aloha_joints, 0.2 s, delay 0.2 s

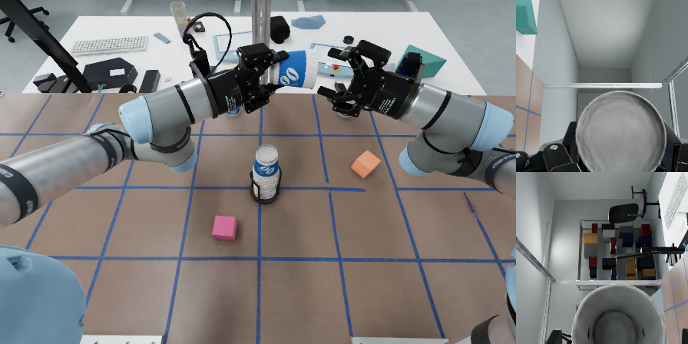R joints 75 -69 106 -221 -14 92, 618 -132 426, 49 87 0, 0 0 -100, 87. L joints -97 -116 -99 36 37 -90, 625 -47 426, 51 -86 0, 0 0 100, 62. Camera 201 0 734, 49 0 -87, 1 -100 0
[-1.688, -2.024, -1.730, 0.630, 0.637, -1.578, 0.71, 1.303, -1.196, 1.853, -3.857, -0.252, 1.612, 0.99]

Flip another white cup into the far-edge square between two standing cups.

[-1.688, -2.024, -1.730, 0.629, 0.639, -1.577, 0.70, 1.382, -1.158, 1.798, -3.823, -0.330, 1.595, 1.00]
